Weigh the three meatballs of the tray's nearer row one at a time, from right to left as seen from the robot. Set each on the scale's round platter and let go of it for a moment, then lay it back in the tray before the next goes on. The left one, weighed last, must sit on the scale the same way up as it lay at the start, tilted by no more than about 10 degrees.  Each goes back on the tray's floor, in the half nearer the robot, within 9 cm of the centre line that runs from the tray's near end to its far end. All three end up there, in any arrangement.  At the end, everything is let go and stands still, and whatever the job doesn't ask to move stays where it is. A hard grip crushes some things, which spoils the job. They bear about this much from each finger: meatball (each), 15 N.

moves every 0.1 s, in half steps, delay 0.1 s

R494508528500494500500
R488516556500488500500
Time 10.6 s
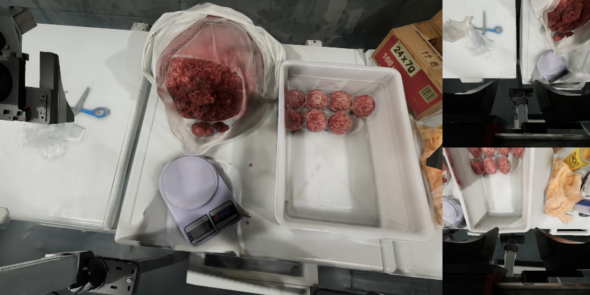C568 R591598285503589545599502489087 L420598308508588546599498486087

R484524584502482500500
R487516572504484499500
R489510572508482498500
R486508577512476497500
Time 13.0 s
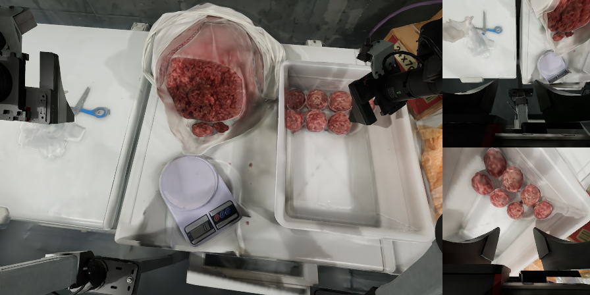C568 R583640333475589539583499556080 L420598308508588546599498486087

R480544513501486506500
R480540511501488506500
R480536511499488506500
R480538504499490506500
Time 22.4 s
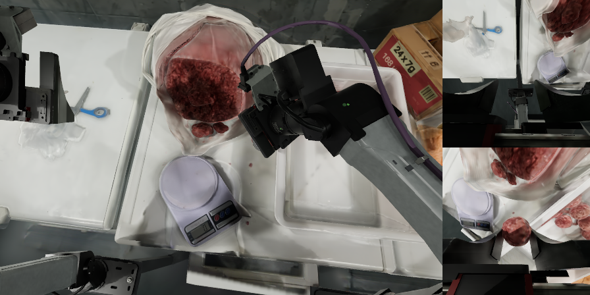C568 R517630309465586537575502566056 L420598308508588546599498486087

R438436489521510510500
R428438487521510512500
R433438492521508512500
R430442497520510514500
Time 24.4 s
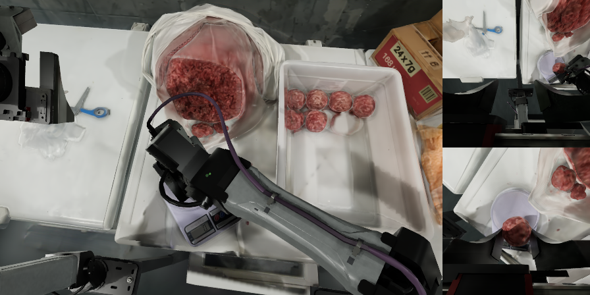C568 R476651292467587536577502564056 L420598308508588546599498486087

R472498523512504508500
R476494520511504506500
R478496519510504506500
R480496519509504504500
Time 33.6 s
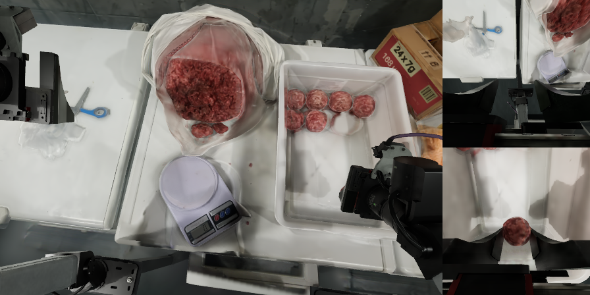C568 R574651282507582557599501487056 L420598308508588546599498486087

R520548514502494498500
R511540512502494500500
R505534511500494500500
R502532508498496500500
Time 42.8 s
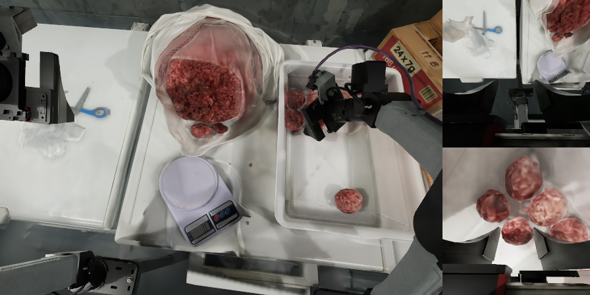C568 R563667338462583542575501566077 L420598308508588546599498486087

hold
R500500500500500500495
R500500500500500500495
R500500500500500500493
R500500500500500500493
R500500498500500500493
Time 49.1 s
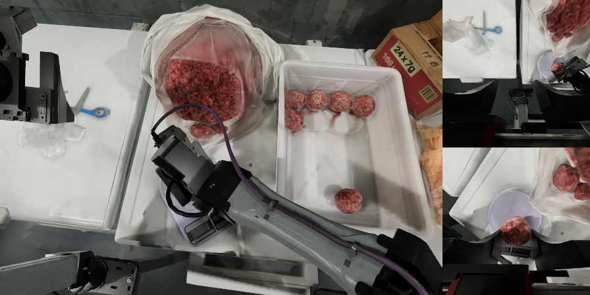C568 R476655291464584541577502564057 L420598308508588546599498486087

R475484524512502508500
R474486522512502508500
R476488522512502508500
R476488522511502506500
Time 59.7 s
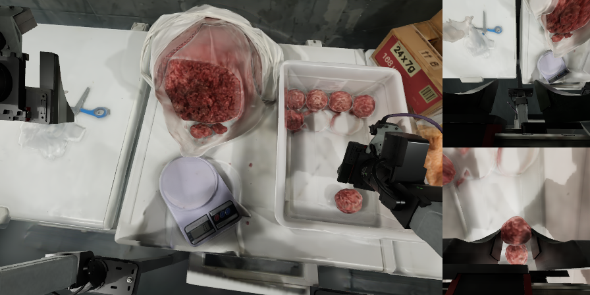C568 R581662300512580559598501480057 L420598308508588546599498486087

R508530500490498500500
R507524503494498499500
R507518505
R507512505
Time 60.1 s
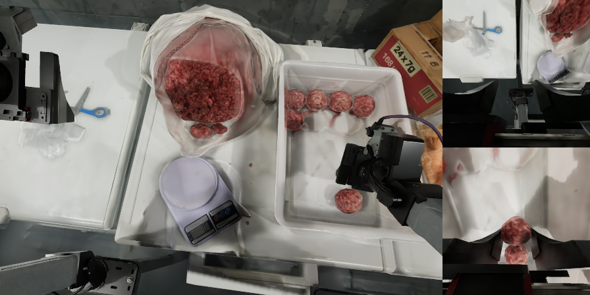C568 R581665299511582556598500480057 L420598308508588546599498486087

R507512505
R507512505
R507512505
R505510505
R503506503
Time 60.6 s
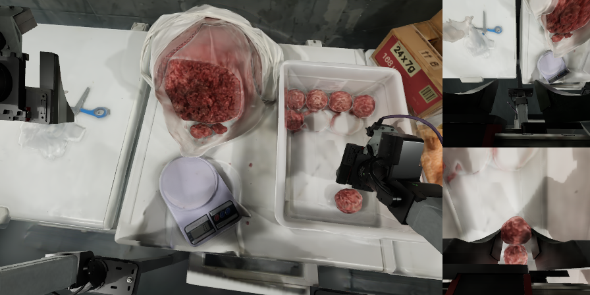C568 R582666300512582555598500480057 L420598308508588546599498486087

hold
hold
hold
hold
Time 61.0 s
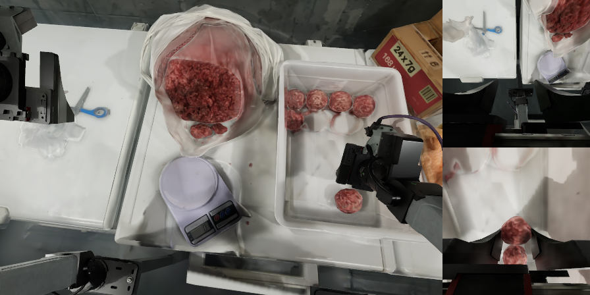C568 R582666300511582555598500481057 L420598308508588546599498486087

hold
R500500500498500500521
R500498500500500500521
R500498500500500500514
hold
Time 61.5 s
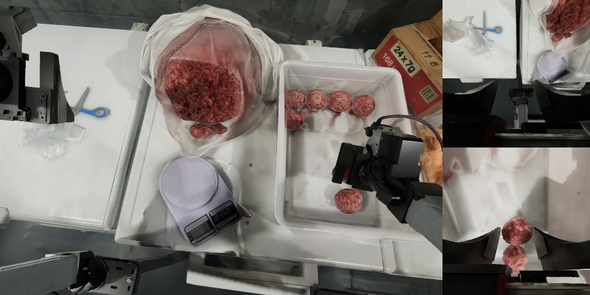C568 R582666300511583555598500481077 L420598308508588546599498486087

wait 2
R500472500508500498500
R500444502516500498500
R486418520522490497500
R470406533522480497500
R456430542514464497495
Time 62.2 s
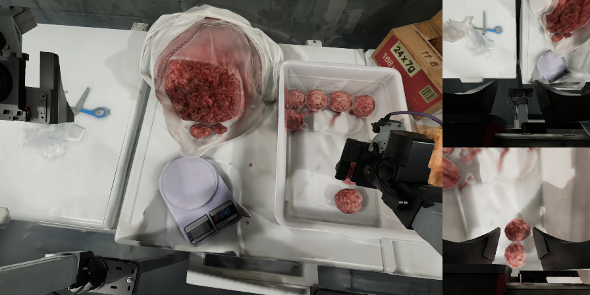C568 R582658303511577563598501482077 L420598308508588546599498486087

R444456545505452497495
R443480537499446496500
R442498535497442497500
R443504531497440497500
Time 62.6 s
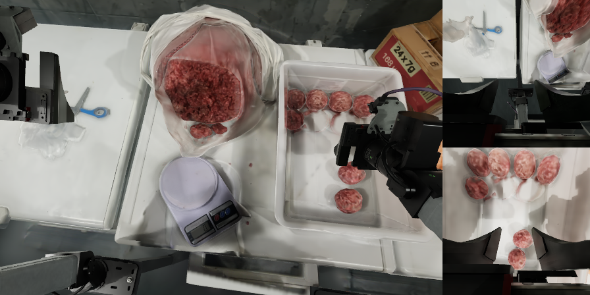C568 R576649312499571570600499502073 L420598308508588546599498486087

R442502533500438498500
R440498536502438500500
R440498536502436502500
R439502532500436502500
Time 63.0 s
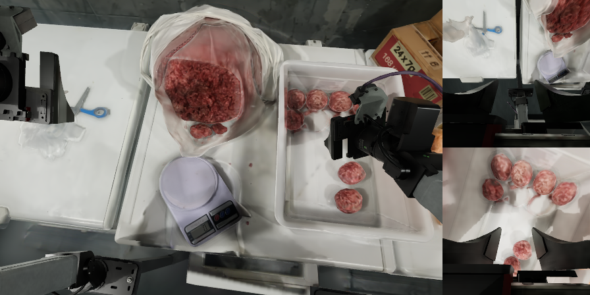C568 R570649319481571568596497529073 L420598308508588546599498486087

R439504532498436502500
R439504530497438505500
R442506525495442505500
R449508511495454505500
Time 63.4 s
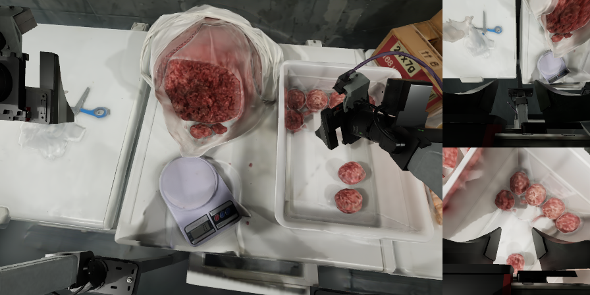C568 R564648328463569562584496554073 L420598308508588546599498486087

R453514502493462506500
R456516497491468506500
R457516499491472506500
R458516497491476506500
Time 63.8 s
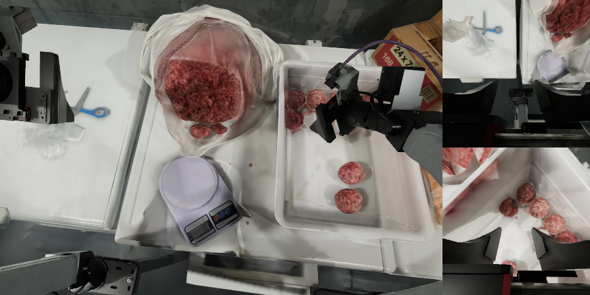C568 R560648333452568556574496567073 L420598308508588546599498486087

R462514494491478506500
R464514494491480506500
R466512493491482504500
R466514493491482504500
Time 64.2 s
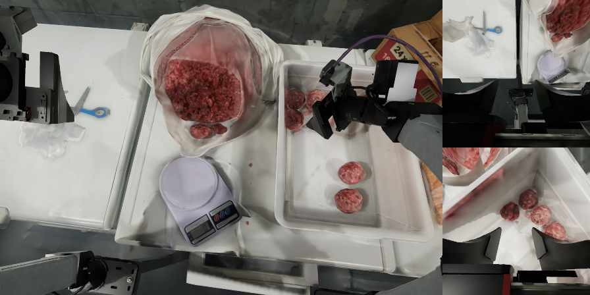C568 R558649335448567553569496573073 L420598308508588546599498486087

R467514489491484504500
R472514486491488504500
R475514481489490505500
R478514482489492505500
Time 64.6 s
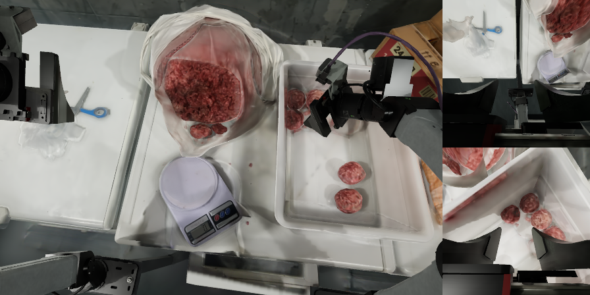C568 R556649337446567551565496576073 L420598308508588546599498486087

R478512482491492504500
R478514482491494504500
R482512483491494504500
R489510488493496504500
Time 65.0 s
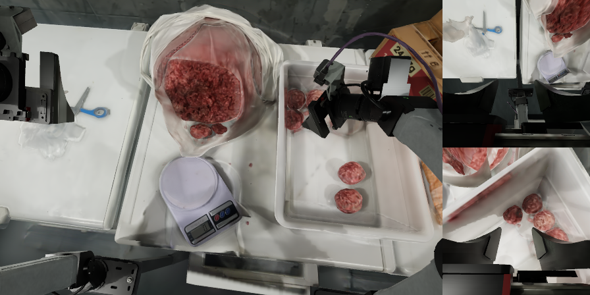C568 R554650336444567548564498577073 L420598308508588546599498486087

R496506493
hold
R500496502
R501496504
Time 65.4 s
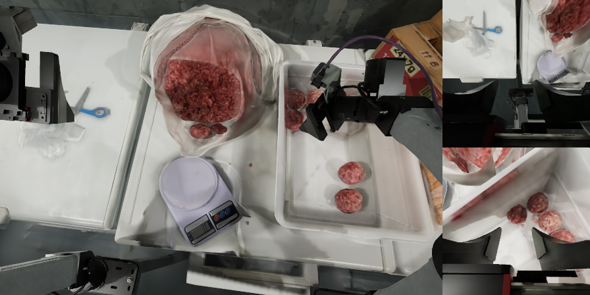C568 R553651334442568545562502578073 L420598308508588546599498486087

R502496502
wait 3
R494524510502498500500
R487544515502494500500
R480558521502492500500
R482548518502494500500
R482534518506496499500
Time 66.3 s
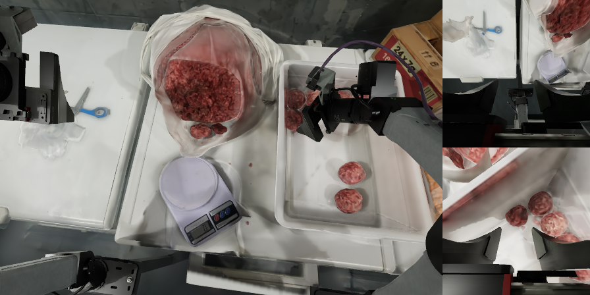C568 R552657335441569542561504579073 L420598308508588546599498486087

R484522522508498500500
R486526521508498500500
R487532517
R488530513
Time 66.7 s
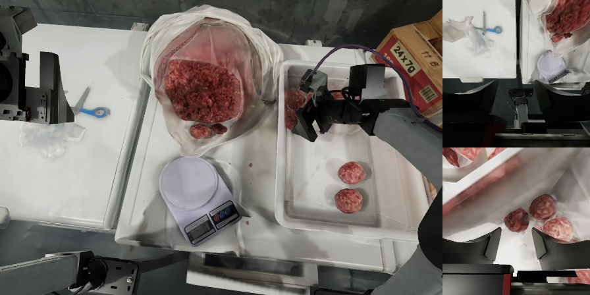C568 R550661337441569542560502580073 L420598308508588546599498486087

R488526511
R490526510
R492528508
R491530506
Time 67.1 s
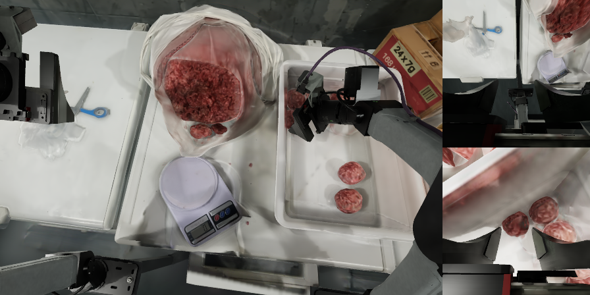C568 R549663338440568542559501581073 L420598308508588546599498486087

R493524504
R494520501
R496516501
R498516498
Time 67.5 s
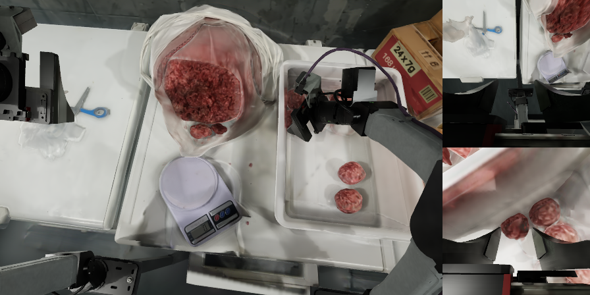C568 R548664339440568543558501581073 L420598308508588546599498486087

R498518498
R497518497
R497518495
R499516494
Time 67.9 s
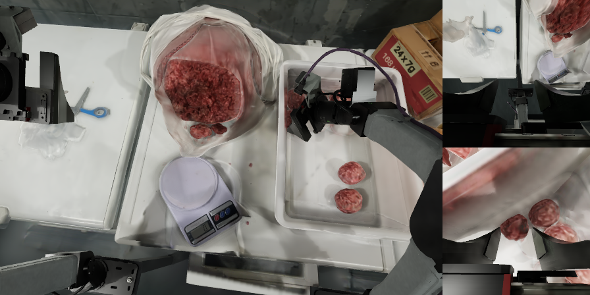C568 R548665339440567543559500581073 L420598308508588546599498486087

R500510498
R500508498
R497506497
R497502497
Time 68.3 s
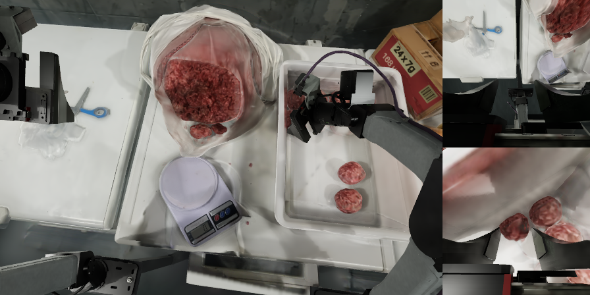C568 R548666339441568544560500580073 L420598308508588546599498486087

hold
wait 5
R498500498500498500495
R498500498500498500495
R498500498500500500493
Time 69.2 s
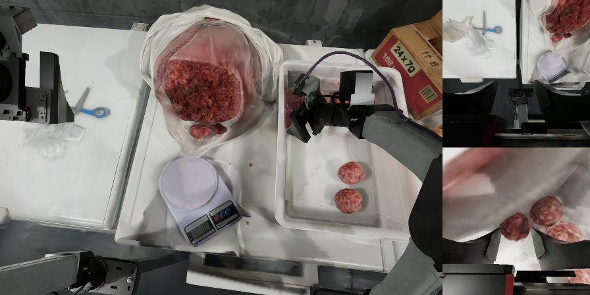C568 R548667339441568543560501580070 L420598308508588546599498486087

R500500498500500500493
R502500500500500500493
R502498502500500500493
R504498501500500500493
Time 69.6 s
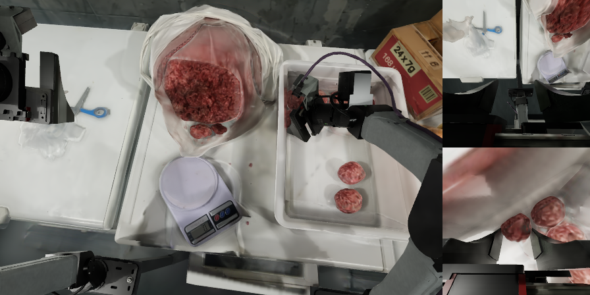C568 R547667339441568543559501581061 L420598308508588546599498486087

R504498501500500500493
R504498501500500500493
R504498501500500500493
R504498501500500500493
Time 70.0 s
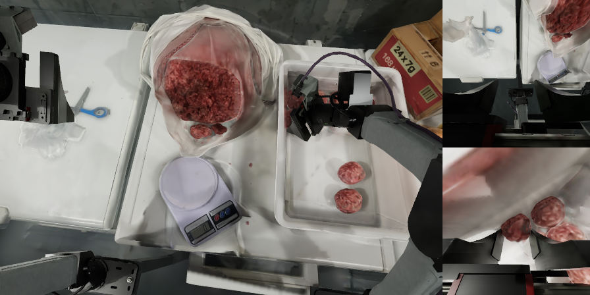C568 R547667339441568543559501581055 L420598308508588546599498486087

R504498501500500500494
R504498501500500500495
R504498501500500500506
R508470498506500501500
R509442494513500503500
R511394485517500502500
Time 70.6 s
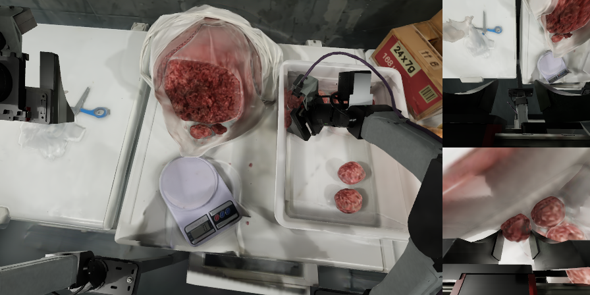C568 R547667339441568543559501581054 L420598308508588546599498486087

R516348480523500503500
R513358493525500503500
R505348487521498503500
R497354476513498503500
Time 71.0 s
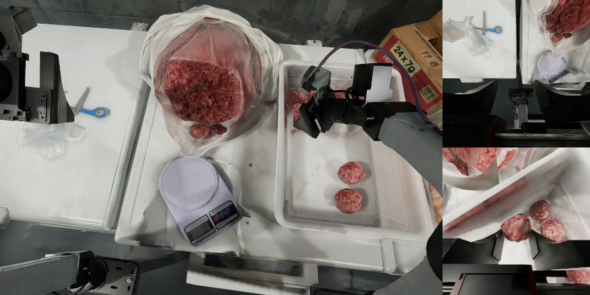C568 R548652336440565547560497580054 L420598308508588546599498486087

R477346460509500502500
R457326454513502503500
R462360465515502503500
R451396466511504502500
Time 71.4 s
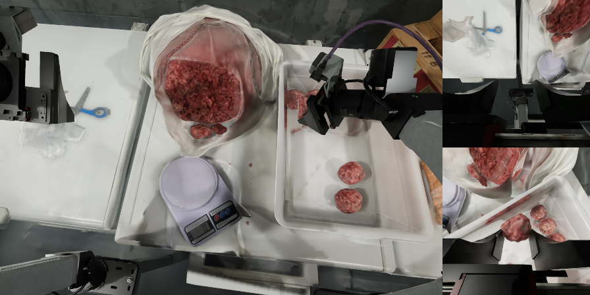C568 R545635330438563547559497581054 L420598308508588546599498486087

R451432466506508501500
R442442460504510501500
R454442469508510500500
R454450469510512500500
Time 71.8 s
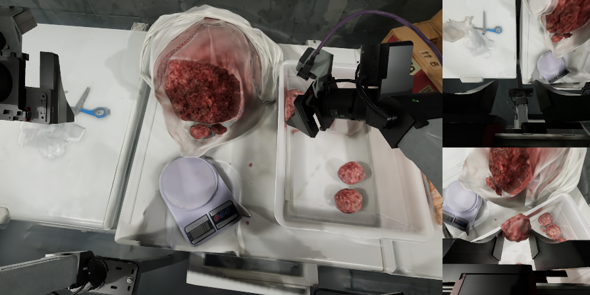C568 R535627324436563545557499582054 L420598308508588546599498486087

R453462472511514502500
R439470466511514502500
R449464483515514503500
R449454491519516504500
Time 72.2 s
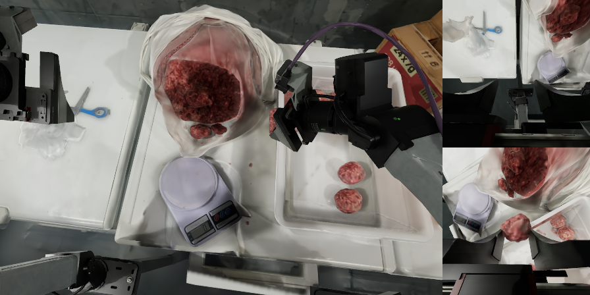C568 R524628315437565542557502582054 L420598308508588546599498486087

R448452495522518505500
R436454488522516507500
R445454494522514507500
R446454498523516509500
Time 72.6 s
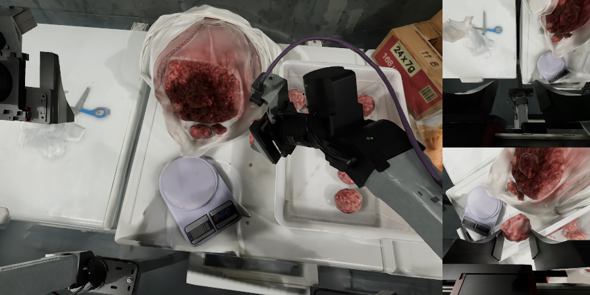C568 R514629309438566542558502582054 L420598308508588546599498486087

R445454500523518509500
R433458492523518511500
R444454498521516512500
R445458502521518514500
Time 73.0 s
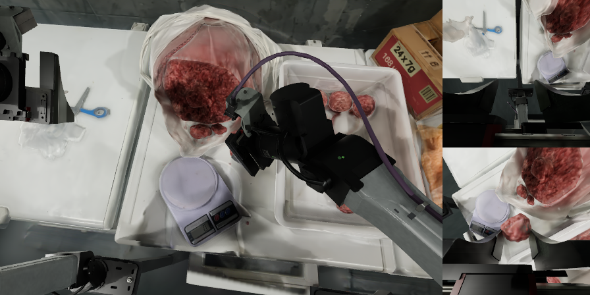C568 R503630303438567542558502581054 L420598308508588546599498486087

R442460505521520514500
R431470501521520514500
R439472503519516512500
R440486507517518513500
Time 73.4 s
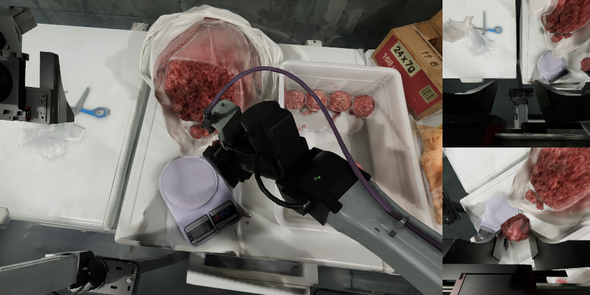C568 R493630298438565544559502581054 L420598308508588546599498486087

R439500511515520511500
R430506507515518513500
R438500508515516513500
R444506516516516515500
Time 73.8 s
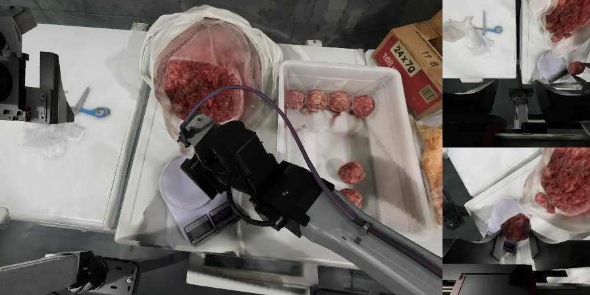C568 R483635293438565544560502580054 L420598308508588546599498486087

R446512524518518515500
R442524523518516515500
R449516519516514515500
R462512525513514512500
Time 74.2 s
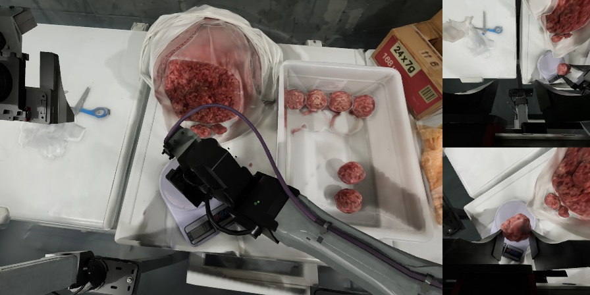C568 R476644291439566545561502579054 L420598308508588546599498486087

R474504532512514508500
R479504533511514506500
R478492531512512508500
R480482529512510508500
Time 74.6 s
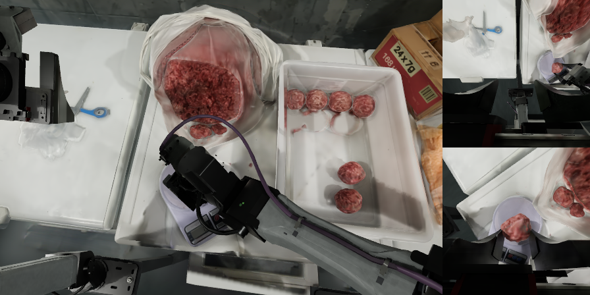C568 R475653291443569544562502578054 L420598308508588546599498486087

R482472529514510509500
R483472526514510509500
R483474526512510508500
R485478526512510508500
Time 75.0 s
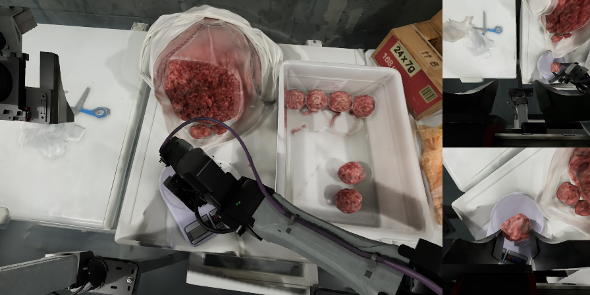C568 R475656290444571543562502578054 L420598308508588546599498486087

R487480523511510506500
R489480523511510506500
R489476523511510506500
R489474523511510506500
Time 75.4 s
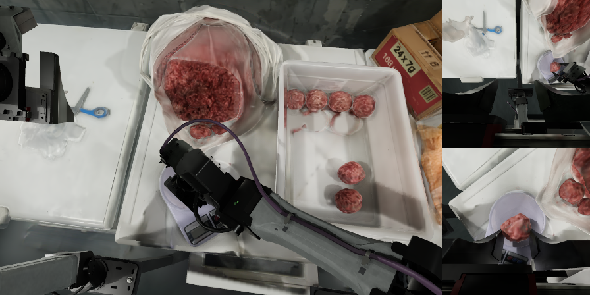C568 R475658290445572542563502578054 L420598308508588546599498486087

R489474523512510508500
R489474523511510506500
R489474523511510506500
R489474525511510506500
R489474523511508506500
R488476519510506506500
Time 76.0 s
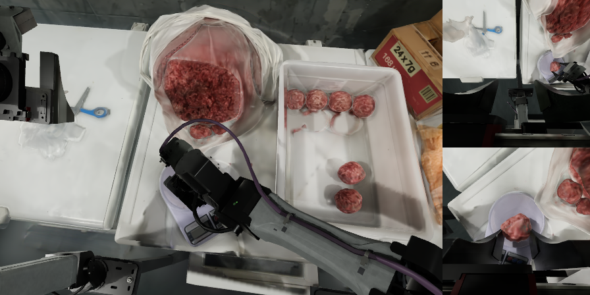C568 R475657291446572544564501577054 L420598308508588546599498486087

R489480515508502507500
R490484508506500507500
R493488506505500505500
R495492503
